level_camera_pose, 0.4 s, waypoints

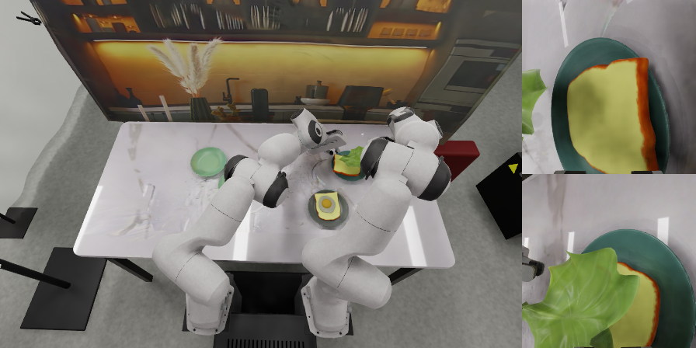R 480 1056 752, -60 79 13, 79 61 2, 8. L 321 1098 806, 67 72 -19, -69 69 22, 22. Camera 1183, -2 85 53, 100 2 0
R620764438440579513579561502008 L580774452567572481431569522022

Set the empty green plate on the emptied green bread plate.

R625766443440579512580560503006 L560769449559574467436568536023
